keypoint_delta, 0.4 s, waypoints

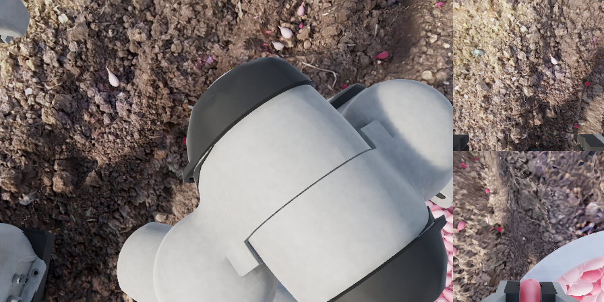R 296 942 216, 4 100 0, 81 -3 -58, 14. L -382 742 389, 0 100 -2, 99 0 -14, 78. Camera 1161, 0 96 26, 100 0 0

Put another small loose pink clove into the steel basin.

R551506418500498504481500497
